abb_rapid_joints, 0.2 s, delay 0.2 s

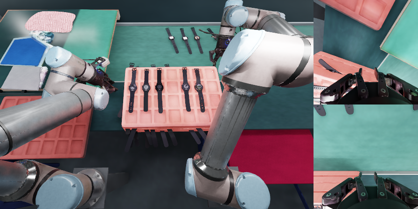R joints 75 -45 66 -81 -98 -193, 626 -374 57, -52 0 -86, 0 -100 0, 44. L joints 74 -83 131 -154 -108 47, 476 222 91, 17 -38 -91, 91 42 0, 44. Camera 73 1 759, 40 -1 -91, -1 -100 1
T_ROB_R: MoveAbsJ [74.9,-44.9,65.7,-81.1,-97.8,-192.6], vmax, fine, tool0;
T_ROB_R: g_MoveTo 44.1;
T_ROB_L: MoveAbsJ [73.9,-83.0,131.1,-154.3,-107.8,47.2], vmax, fine, tool0;
T_ROB_L: g_MoveTo 44.2;

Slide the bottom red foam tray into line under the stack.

T_ROB_R: MoveAbsJ [72.4,-45.6,63.9,-79.6,-98.9,-195.0], vmax, fine, tool0;
T_ROB_R: g_MoveTo 66.0;
T_ROB_L: MoveAbsJ [73.7,-87.4,134.0,-154.9,-105.8,40.3], vmax, fine, tool0;
T_ROB_L: g_MoveTo 66.0;
